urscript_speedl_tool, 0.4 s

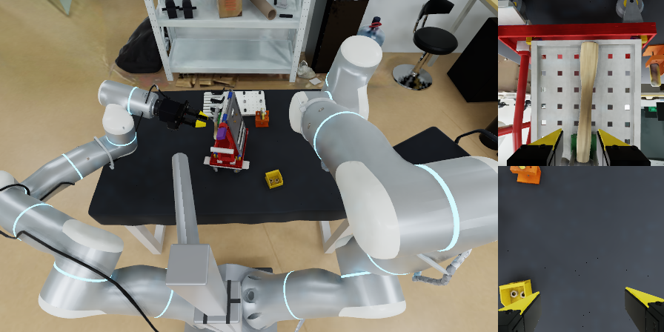R 259 743 618, -3 99 15, 98 0 21, 72. L -159 777 711, 96 21 -17, 17 1 99, 28. Camera 965, 1 84 55, 100 -2 0

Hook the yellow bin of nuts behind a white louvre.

speedl(in_tool([-0.036, -0.106, 0.085, 0.00, -0.10, -0.09]), a=5) # right
rq_move(40) # right
speedl(in_tool([-0.021, -0.047, -0.037, -0.03, 0.26, -0.01]), a=5) # left
rq_move(170) # left
